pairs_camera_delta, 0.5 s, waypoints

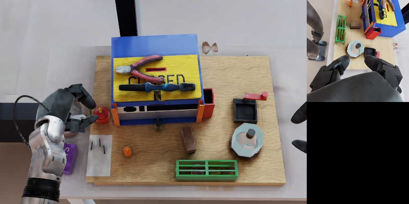R 270 54 756, -62 11 78, 1 -99 15, 30, tips -12 57 127, -12 95 125, -47 34 57. L -135 22 897, 81 10 57, -14 -92 37, 17, tips 23 65 119, 27 88 123, 51 33 44. Camera 892, -1 -45 -89

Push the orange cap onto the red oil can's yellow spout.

R: position x=+0 y=+0 z=+0 rotation rx=+0.0 ry=+0.1 rz=+0.0 grip=+6 thumb thumb_x=+0 thumb_y=+1 thumb_z=+0 index index_x=+0 index_y=+0 index_z=+0 | L: position x=+38 y=+60 z=-67 rotation rx=+2.2 ry=+1.2 rz=+23.3 grip=+13 thumb thumb_x=+1 thumb_y=-2 thumb_z=+0 index index_x=+1 index_y=+2 index_z=+1
